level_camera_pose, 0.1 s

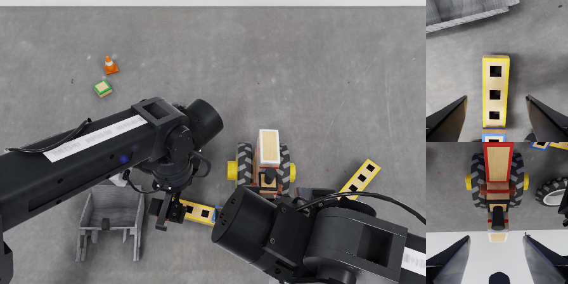R 96 500 217, 3 71 70, -100 0 4, 52. L -54 644 266, 3 100 0, 24 -1 97, 58. Camera 716, 1 86 51, 100 -1 0
R524625304503571570400500504052 L487661317503600500524499597058

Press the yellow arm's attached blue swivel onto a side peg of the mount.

L486663317500600501526499597057
